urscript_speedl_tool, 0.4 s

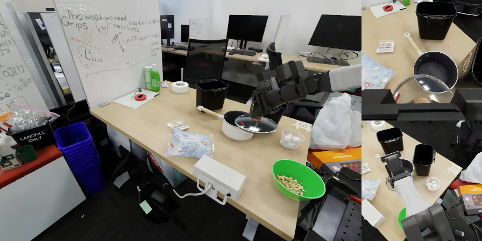R 320 349 568, -35 66 67, 89 0 46, 33. Camera 532, 1 55 83, 100 -1 0

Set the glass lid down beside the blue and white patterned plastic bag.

speedl(in_tool([-0.071, -0.068, -0.058, 0.11, 0.01, -0.06]), a=5)
rq_move(255)
